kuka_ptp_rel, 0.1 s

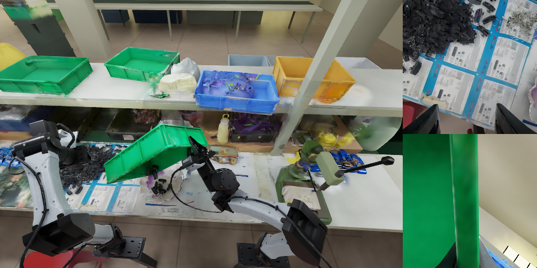R joints 55 81 47 67 14 -59, 271 5 417, 67 53 53, 9 -76 65, 10. L joints 34 78 99 -84 6 12, 245 449 301, 43 15 -89, 33 -94 0, 47. Camera -121 -59 880, 68 4 -74, 5 -100 0

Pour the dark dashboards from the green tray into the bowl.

R: PTP_REL {A1 -0.37, A2 0.10, A3 -1.79, A4 3.80, A5 -1.93, A6 -0.13}
R: GRIP(0.0)
L: GRIP(47.8)
